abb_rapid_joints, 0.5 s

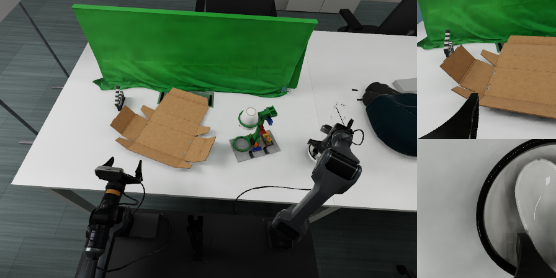R joints -31 110 -73 0 50 -1, 330 -498 50, 11 -7 -99, -51 -86 0, 25. L joints -1 2 1 0 14 5, 185 299 155, 97 0 -23, -2 -100 -8, 100. Camera -167 -20 934, 52 2 -85, 7 -100 2
T_ROB_R: MoveAbsJ [-31.1,110.0,-72.8,0.1,50.2,-1.0], vmax, fine, tool0;
T_ROB_R: g_MoveTo 24.5;
T_ROB_L: MoveAbsJ [-0.9,1.8,0.9,0.5,14.4,4.6], vmax, fine, tool0;
T_ROB_L: g_MoveTo 99.8;

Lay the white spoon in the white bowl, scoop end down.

T_ROB_R: MoveAbsJ [-31.5,110.2,-72.4,0.0,50.1,-1.1], vmax, fine, tool0;
T_ROB_R: g_MoveTo 20.5;
